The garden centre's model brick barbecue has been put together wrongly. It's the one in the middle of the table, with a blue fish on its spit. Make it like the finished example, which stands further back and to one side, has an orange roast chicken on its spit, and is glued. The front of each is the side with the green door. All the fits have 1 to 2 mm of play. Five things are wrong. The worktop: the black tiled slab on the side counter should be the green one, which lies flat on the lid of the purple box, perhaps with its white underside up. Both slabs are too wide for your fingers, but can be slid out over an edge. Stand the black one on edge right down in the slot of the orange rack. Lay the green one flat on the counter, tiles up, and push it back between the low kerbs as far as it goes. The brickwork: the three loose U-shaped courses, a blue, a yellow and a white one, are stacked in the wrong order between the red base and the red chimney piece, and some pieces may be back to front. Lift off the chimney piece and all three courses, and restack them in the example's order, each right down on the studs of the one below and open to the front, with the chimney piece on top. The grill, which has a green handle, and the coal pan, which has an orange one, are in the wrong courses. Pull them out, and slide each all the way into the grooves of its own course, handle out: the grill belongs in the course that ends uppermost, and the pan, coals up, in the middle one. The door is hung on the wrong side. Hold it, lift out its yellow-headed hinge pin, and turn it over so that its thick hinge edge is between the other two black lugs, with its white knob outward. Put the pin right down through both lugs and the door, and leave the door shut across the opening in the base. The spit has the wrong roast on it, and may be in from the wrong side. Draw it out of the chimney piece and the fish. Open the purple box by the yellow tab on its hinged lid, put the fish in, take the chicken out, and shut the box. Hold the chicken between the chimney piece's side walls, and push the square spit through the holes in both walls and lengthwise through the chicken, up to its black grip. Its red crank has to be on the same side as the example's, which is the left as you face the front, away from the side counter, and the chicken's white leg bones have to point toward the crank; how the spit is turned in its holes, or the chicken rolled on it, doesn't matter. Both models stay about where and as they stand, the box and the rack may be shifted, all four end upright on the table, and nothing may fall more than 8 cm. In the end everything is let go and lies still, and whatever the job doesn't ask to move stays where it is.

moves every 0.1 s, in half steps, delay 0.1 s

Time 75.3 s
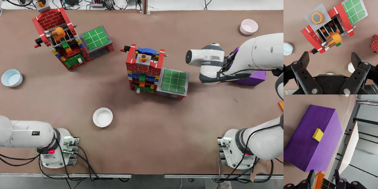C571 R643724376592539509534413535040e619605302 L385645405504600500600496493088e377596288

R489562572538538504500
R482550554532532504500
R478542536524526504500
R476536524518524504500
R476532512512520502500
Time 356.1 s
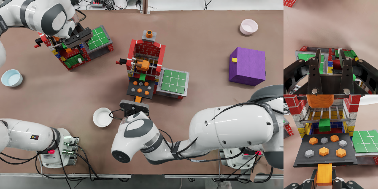C571 R497712316517563576598498480029e591610268 L425687380500600500416500446041e381594270

R498500504
R500500510
R500500512
R500500514
R500502512
R500502512
R500502514
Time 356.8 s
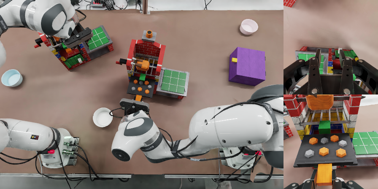C571 R497712318517563576598498480029e591610268 L425687380500600500416500446041e381594270

R502504516
R502504520
R502504524
R502504524
R502504520
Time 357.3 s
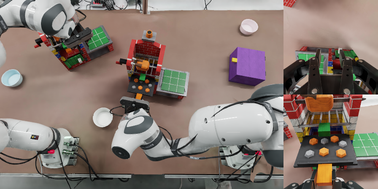C571 R498711320518562576598498479029e591610268 L425687380500600500416500446041e381594270

R500506514
R500506508
R498506504
R498506504
R498506504
